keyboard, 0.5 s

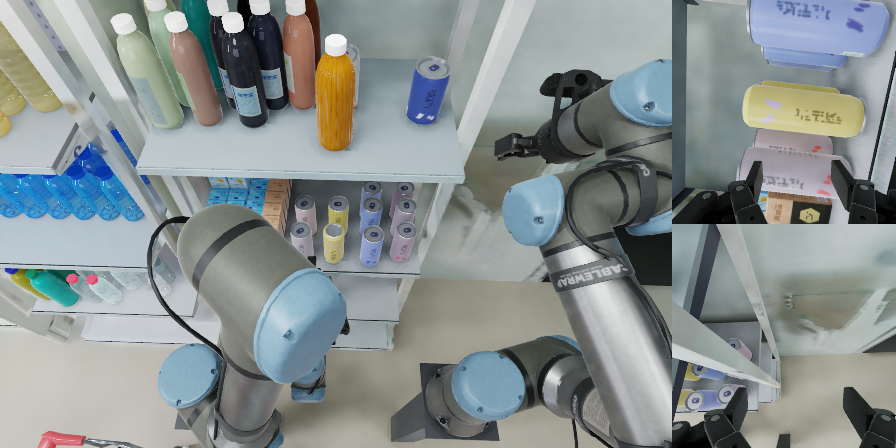R 362 557 501, 1 87 49, 100 2 -5, 88. L -50 906 442, 3 0 100, 13 99 0, 67. Camera 983, 1 85 53, 100 -1 0

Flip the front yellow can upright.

L> d27 f1 w4 i2 j56
